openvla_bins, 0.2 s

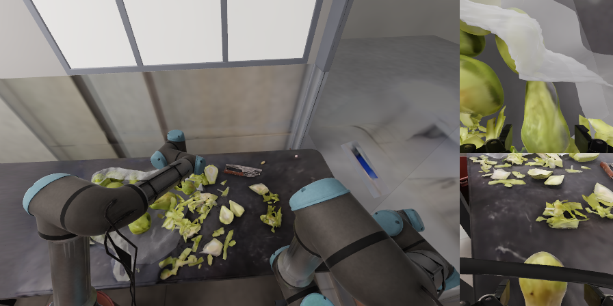R 417 349 866, -61 41 68, 28 -68 67, 87. L -253 158 1098, -3 77 64, 34 -60 73, 75. Camera 974, -1 -70 -71

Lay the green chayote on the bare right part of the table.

128 128 128 128 128 128 255 128 130 129 128 128 128 220
